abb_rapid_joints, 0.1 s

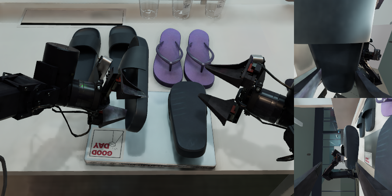R joints 9 62 21 41 -51 88, 271 -117 224, 48 88 -1, -1 0 -100, 86. L joints -27 80 45 -4 48 -56, 261 31 164, 13 -90 -42, 4 -42 91, 71. Camera -119 12 674, 62 -1 -79, 0 -100 1
T_ROB_R: MoveAbsJ [8.8,61.9,20.7,41.3,-51.5,88.2], vmax, fine, tool0;
T_ROB_R: g_MoveTo 86.4;
T_ROB_L: MoveAbsJ [-27.2,79.9,45.1,-4.0,47.7,-55.7], vmax, fine, tool0;
T_ROB_L: g_MoveTo 70.7;

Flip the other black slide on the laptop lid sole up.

T_ROB_R: MoveAbsJ [14.3,62.4,20.1,42.2,-50.3,88.0], vmax, fine, tool0;
T_ROB_R: g_MoveTo 87.8;
T_ROB_L: MoveAbsJ [-26.6,80.0,41.4,12.2,53.0,-64.6], vmax, fine, tool0;
T_ROB_L: g_MoveTo 30.3;
